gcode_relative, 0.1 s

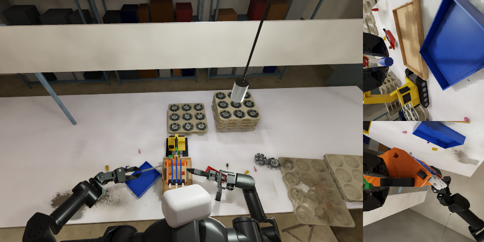R 394 -49 253, 27 96 6, -31 2 95, 16. L 428 262 182, 38 -73 -57, 92 23 32, 16. Camera -57 16 1258, 64 -3 -77, -5 -100 0

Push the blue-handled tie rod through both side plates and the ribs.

T1 G91 G1 X0.0 Y0.0 Z0.0 A0.0 B0.0 C0.0 S0.0
T2 G91 G1 X-7.9 Y-2.1 Z4.1 A1.6 B-0.5 C-3.4 S0.0
